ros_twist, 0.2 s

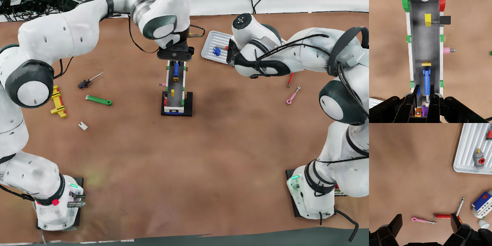R 482 -342 183, 9 -37 -92, 96 -21 18, 87. L 440 19 299, 3 2 -100, 9 100 3, 22. Camera -271 20 1221, 43 -2 -90, -4 -100 0

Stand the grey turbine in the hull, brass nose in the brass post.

right_twist: {linear: {x: 0.142, y: 0.003, z: -0.039}, angular: {x: 0.21, y: 0.22, z: 0.27}}
right_gripper: {position: 0.088}
left_twist: {linear: {x: 0.000, y: 0.000, z: 0.000}, angular: {x: 0.00, y: 0.00, z: 0.00}}
left_gripper: {position: 0.023}
